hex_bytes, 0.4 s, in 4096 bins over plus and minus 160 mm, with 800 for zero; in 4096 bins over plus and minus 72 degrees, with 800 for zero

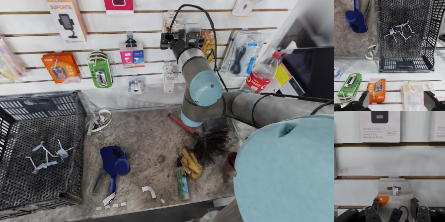R 63 367 569, -20 14 97, 98 0 20, 53. L -412 307 258, -9 87 48, -99 0 -17, 88. Camera 930, 8 84 54, 100 -9 0

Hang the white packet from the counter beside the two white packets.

8008008008017F8807DA5800800800800800800000
